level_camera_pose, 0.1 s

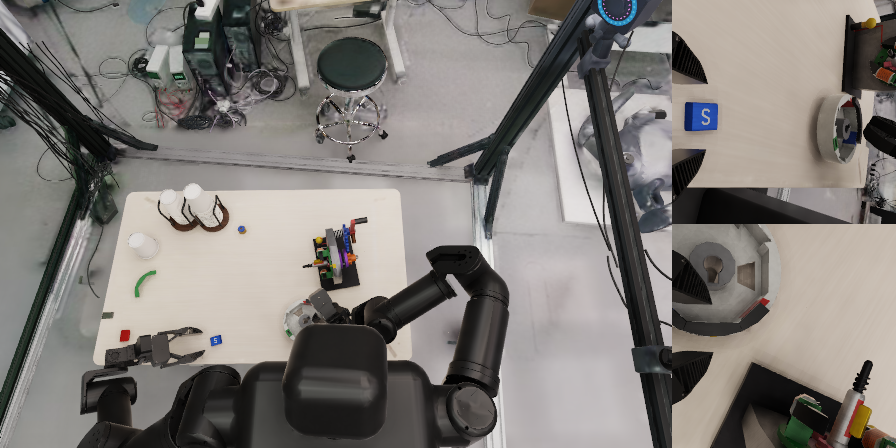R -45 1234 210, -31 87 40, 80 0 61, 38. L -423 1272 125, 84 49 23, 27 -1 -96, 51. Camera 1288, -1 93 38, 100 1 0
R489808302469587540580500561038 L394818281584549523527499404051

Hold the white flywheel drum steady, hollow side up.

R489808302469586540580500560038 L394818281584549523527500404052
